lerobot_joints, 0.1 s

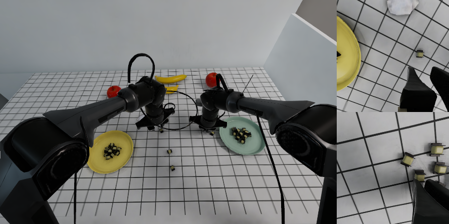R joints 28 121 -86 -6 54 45, 385 -112 17, 14 -3 -99, -23 -97 0, 12. L joints -34 113 -87 7 63 -62, 362 92 80, 17 3 -98, 45 -89 5, 29. Camera 28 33 583, 63 2 -78, 0 -100 -3
{"right_j1.pos": 28.5, "right_j2.pos": 121.2, "right_j3.pos": -85.7, "right_j4.pos": -6.2, "right_j5.pos": 54.0, "right_j6.pos": 44.8, "right_grip.pos": 12, "left_j1.pos": -34.2, "left_j2.pos": 113.1, "left_j3.pos": -87.1, "left_j4.pos": 6.8, "left_j5.pos": 62.9, "left_j6.pos": -62.4, "left_grip.pos": 29}

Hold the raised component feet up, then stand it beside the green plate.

{"right_j1.pos": 28.3, "right_j2.pos": 121.6, "right_j3.pos": -85.9, "right_j4.pos": -6.2, "right_j5.pos": 53.9, "right_j6.pos": 44.8, "right_grip.pos": 0, "left_j1.pos": -34.2, "left_j2.pos": 113.1, "left_j3.pos": -87.1, "left_j4.pos": 6.8, "left_j5.pos": 62.9, "left_j6.pos": -62.4, "left_grip.pos": 30}
